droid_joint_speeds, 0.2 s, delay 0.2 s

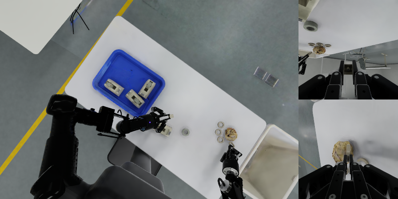R joints 15 -39 26 67 -9 -16 5, 368 -375 72, 67 -3 -75, -74 4 -67, 8. L joints -34 24 0 -95 125 2 25, 309 33 148, 58 -58 -57, 71 71 -1, 17. Camera 306 148 1003, 3 2 -100, 56 -83 0

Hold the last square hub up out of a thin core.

[0.03, 0.16, -0.02, -0.27, -0.02, 0.11, 0.05, 1.00, 0.00, 0.00, 0.00, 0.00, 0.00, 0.00, 0.00, 0.87]
